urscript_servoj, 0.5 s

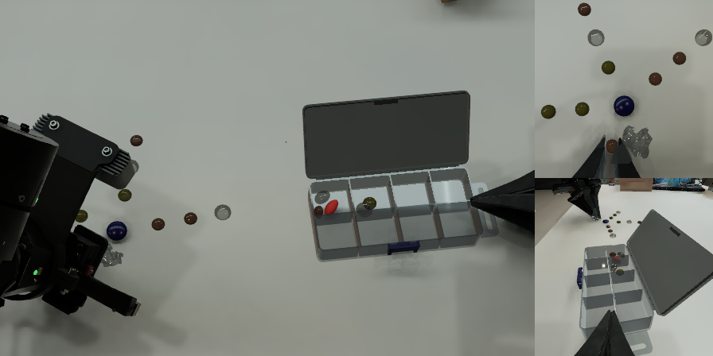R joints -8 126 67 -41 -77 -102, 354 -184 29, 9 97 -22, 100 -9 0, 0. L joints -27 93 43 -10 1 3, 318 142 13, 41 -24 -88, -50 -86 1, 9. Camera 5 0 695, 49 -1 -87, -1 -100 0
servoj([-0.1421, 2.2018, 1.1679, -0.7102, -1.3460, -1.7877]) # right
rq_move(255) # right
servoj([-0.4675, 1.6248, 0.7532, -0.1804, 0.0136, 0.0605]) # left
rq_move(228) # left

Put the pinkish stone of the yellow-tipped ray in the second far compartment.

servoj([-0.1409, 2.2039, 1.1635, -0.7019, -1.2793, -1.7719]) # right
servoj([-0.5302, 1.5861, 0.8934, -0.3772, -0.0162, 0.0116]) # left
rq_move(244) # left
